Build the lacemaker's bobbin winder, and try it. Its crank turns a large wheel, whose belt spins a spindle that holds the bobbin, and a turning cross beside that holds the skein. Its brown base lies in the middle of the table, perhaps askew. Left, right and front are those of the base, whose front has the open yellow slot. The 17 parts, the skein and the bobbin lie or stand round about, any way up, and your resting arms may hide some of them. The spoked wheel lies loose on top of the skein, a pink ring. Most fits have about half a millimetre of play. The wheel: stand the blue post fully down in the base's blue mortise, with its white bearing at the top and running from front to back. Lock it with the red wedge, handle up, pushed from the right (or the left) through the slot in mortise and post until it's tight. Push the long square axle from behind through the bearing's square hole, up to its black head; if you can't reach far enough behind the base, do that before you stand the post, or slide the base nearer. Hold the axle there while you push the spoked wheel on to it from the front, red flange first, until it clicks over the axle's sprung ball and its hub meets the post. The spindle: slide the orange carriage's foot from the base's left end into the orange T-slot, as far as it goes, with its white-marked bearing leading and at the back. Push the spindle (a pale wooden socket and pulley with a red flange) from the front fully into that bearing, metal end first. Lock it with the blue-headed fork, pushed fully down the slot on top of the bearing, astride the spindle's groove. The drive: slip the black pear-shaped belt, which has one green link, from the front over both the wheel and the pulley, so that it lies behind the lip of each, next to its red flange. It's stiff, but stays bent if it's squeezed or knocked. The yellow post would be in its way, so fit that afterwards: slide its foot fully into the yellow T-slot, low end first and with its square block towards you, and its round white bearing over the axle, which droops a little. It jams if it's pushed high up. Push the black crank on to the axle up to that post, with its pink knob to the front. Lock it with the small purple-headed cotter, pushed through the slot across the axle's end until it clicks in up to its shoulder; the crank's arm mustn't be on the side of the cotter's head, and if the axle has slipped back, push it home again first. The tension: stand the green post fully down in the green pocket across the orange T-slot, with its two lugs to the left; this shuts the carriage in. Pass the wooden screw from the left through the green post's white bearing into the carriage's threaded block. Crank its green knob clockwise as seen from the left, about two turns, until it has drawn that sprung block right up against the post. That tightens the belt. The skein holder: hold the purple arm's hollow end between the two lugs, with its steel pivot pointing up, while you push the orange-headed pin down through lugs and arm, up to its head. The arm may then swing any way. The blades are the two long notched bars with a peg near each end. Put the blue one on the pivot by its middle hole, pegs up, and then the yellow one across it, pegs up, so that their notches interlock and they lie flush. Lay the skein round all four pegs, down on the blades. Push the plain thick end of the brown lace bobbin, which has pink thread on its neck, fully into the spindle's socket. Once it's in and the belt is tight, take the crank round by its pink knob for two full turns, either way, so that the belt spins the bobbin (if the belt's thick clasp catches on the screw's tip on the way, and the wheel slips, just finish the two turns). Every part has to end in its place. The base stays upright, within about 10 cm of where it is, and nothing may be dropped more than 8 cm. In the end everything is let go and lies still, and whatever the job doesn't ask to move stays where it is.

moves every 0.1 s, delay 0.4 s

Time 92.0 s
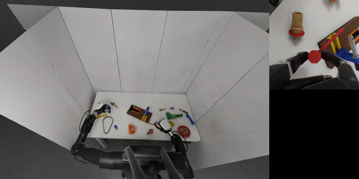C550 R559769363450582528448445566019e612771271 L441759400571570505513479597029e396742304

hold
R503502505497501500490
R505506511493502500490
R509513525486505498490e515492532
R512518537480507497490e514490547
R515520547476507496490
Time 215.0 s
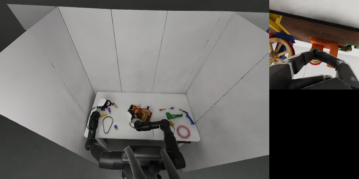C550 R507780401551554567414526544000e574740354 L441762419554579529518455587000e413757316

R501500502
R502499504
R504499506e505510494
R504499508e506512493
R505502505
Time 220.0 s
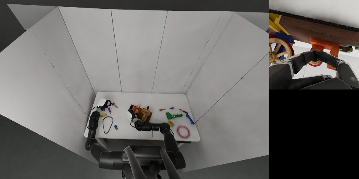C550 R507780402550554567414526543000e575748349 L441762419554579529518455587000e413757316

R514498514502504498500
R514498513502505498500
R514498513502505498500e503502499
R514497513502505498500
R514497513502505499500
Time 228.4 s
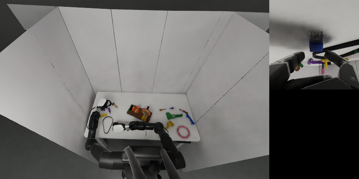C550 R457791370462568563415500448036e561747350 L441762419554579529518455587000e413757316

R498499499
R498499499
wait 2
R500503501
R500506501
R500508500
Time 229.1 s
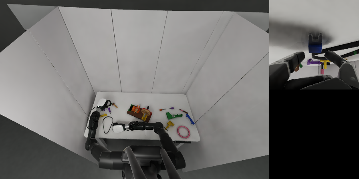C550 R456791370462568563415501447036e560746350 L441762419554579529518455587000e413757316

R499508500
R499509499
R500507499
R500507499
R500506500
R500505500
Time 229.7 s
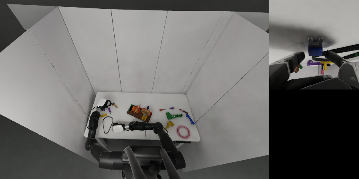C550 R456793370462567563415501447036e559747349 L441762419554579529518455587000e413757316

R500503499
hold
hold
hold
hold
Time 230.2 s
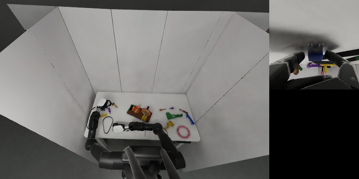C550 R456795371462568563415501447036e558748349 L441762419554579529518455587000e413757316

hold
R500500500499500500495
R499499502499500500495
R498500502500500500491
R498500502500500500492
R499500502499500500472
R500500502499501500475
R501500502500501499479
R501500501500500499479
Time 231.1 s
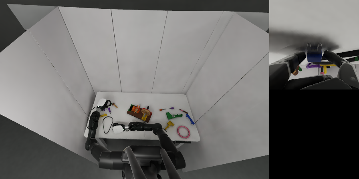C550 R455796370461568563415500447030e558748348 L441762419554579529518455587000e413757316

R501500501500500499479
hold
hold
hold
hold
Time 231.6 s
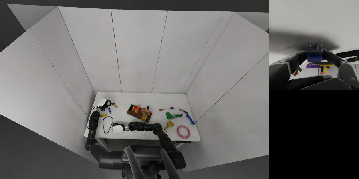C550 R455796371461568563415500447025e557748348 L441762419554579529518455587000e413757316

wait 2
R501497501
R502494502
R502484502
R501474501500501501490
R505464502496503503490
R509459501491504505490
R518455504484508509490
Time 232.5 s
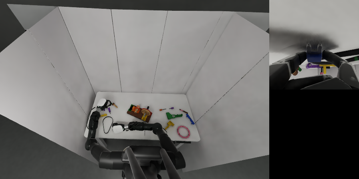C550 R455794370462569562415501447025e558747349 L441762419554579529518455587000e413757316

R524453505478512511490
R527455508474514513490e537500501
R527459508472515514490e535504497
R527463512472515513490
R526465512471514514490
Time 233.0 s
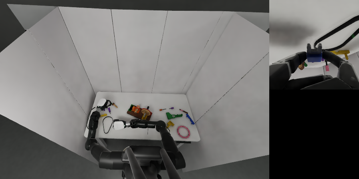C550 R460777371462576552411485457025e566744352 L441762419554579529518455587000e413757316

R526467513471514514490
R527470514471513514490
R528472514471512515490
R528474516471512516490
R529477516471511516490
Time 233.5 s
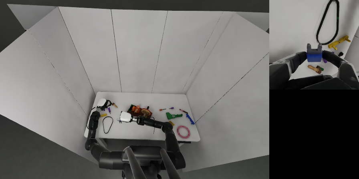C550 R472759373451585519413451496025e581746350 L441762419554579529518455587000e413757316

R530479516471510516490
R531481517471509517490
R532482518471509519490
R532485519471508520490e505524473
R533487519472508521490
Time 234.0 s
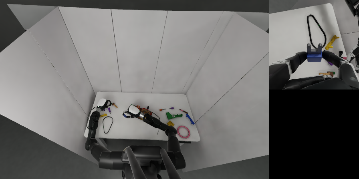C550 R484745378429569486432438540025e589753342 L441762419554579529518455587000e413757316

R535490519473507523490
R536492517473506524490
R538497516475505525490
R540500515477505526490
R537507512480504526490
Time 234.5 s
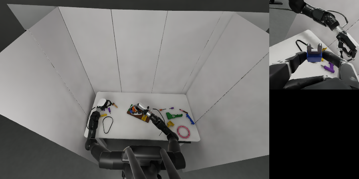C550 R499735384409527470459447574025e593762332 L441762419554579529518455587000e413757316

R534511510482504524490
R523513507487503517490
R514512504492502511490
R506507501496501506490
R502504501498501502490
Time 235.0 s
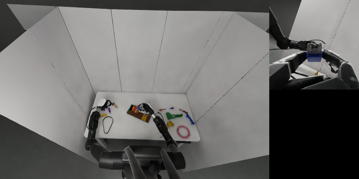C550 R517731389408472473484465592025e591771319 L441762419554579529518455587000e413757316

R501502501
hold
hold
L507496497501501496531
L514493494502501493531
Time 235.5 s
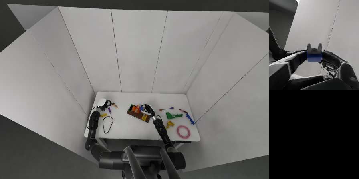C550 R522734391412457478490472595025e588775313 L441762419554579529518455587000e414758315

L526484486504502485518
L538478480505503477505
L544473474504505475500
L547471472503507474500
L547467471501509475500
L547465471498510476500
L544462472496511478500
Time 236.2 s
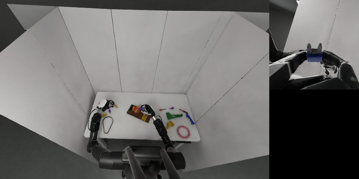C550 R522734391412457478490472595025e588775312 L451753414572562531509448585024e417762312

L543460473494511479500
L538463476492510482500
L536465478491510484500e461473504
L530468481491509487500e431449503
L520484485489506497500
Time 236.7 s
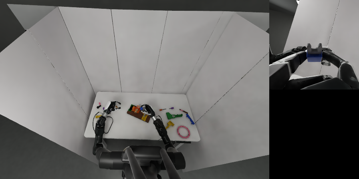C550 R522734391412457478490472595025e588775312 L472736399595527516500451587024e425769310

L516485488488505497500
L520480486488506494500
L522479486486506493500
L523477486484506491500e485461522
L523478486482506490500
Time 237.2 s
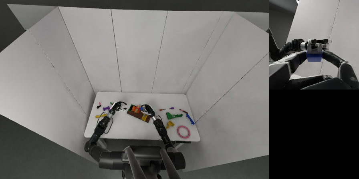C550 R522734391412457478490472595025e588775312 L487721389600498498502471596024e412757313

L523479487481506489500
L523482489479505488500
L522485490477504486500e505482523
L522492492475503485500e506483522
L521499495473502486500
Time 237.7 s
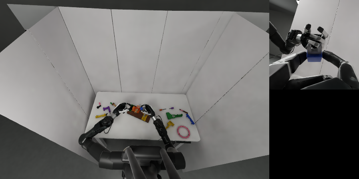C550 R522734391412457478490472595025e588775312 L497713382597477492509505599024e405742322

L518507498471500486500
L517513499470500484500e513503513
L515522504470498484500e512508507
L511530508469497485500
L509539511470496485500
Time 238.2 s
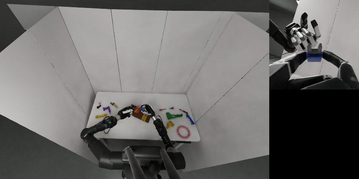C550 R522734391412457478490472595025e588775312 L506711379588453506520549585024e408737331

L506548515471495485500
L506551517474495487500e513527489
L506549518477496489500e513523491
L510531517485497494500
L515513514492498497500
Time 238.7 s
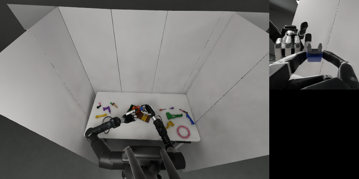C550 R522734391412457478490472595025e588775312 L511724382574444538534579551024e415743333

L515500508497499498500
L513495505
L507497503
L504499501
hold
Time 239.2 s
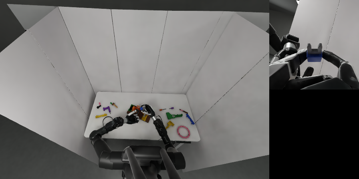C550 R522734391412457478490472595025e588775312 L515739389564449557541586530024e421752331

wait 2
L504499501
L506498502499501500500
L507496502
L507495503
L508495502
